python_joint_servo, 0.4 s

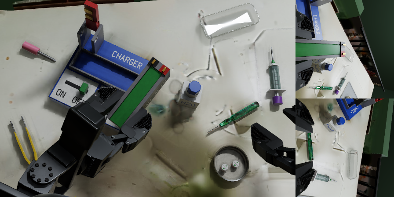R joints -57 -99 107 -133 -65 -5 -17, 339 -291 118, 70 33 -64, 42 -91 0, 59. L joints 20 11 -27 -140 -9 52 -16, 360 -25 134, 67 -56 -49, -62 -78 3, 40. Camera 139 7 857, 31 -8 -95, -2 -100 8
right.servo_j([-0.992, -1.730, 1.873, -2.322, -1.128, -0.084, -0.304])
right.gripper.move(0.059)
left.servo_j([0.350, 0.189, -0.476, -2.447, -0.152, 0.901, -0.272])
left.gripper.move(0.040)

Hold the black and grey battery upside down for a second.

right.gripper.move(0.060)
left.servo_j([0.325, 0.007, -0.680, -2.265, -0.092, 0.944, 0.241])
left.gripper.move(0.028)
